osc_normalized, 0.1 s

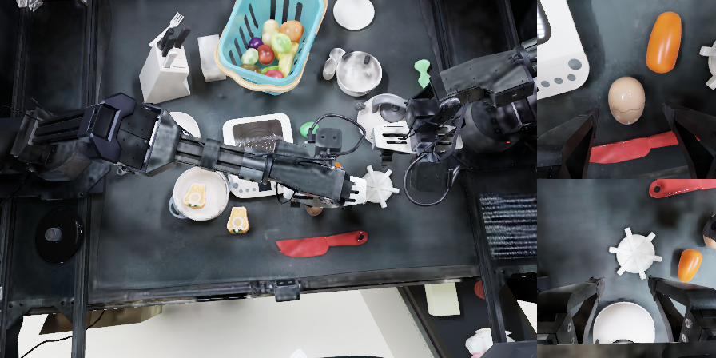R -91 -240 105, -25 3 -97, 9 100 1, 50. L -139 -79 56, 11 -3 -99, -13 -99 1, 61. Camera -266 26 828, 22 -1 -98, -7 -100 -1

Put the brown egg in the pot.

[0.000, 0.000, 0.000, 0.000, 0.000, 0.000, -0.59, -0.004, 0.002, -0.017, 0.000, 0.000, 0.000, -0.99]
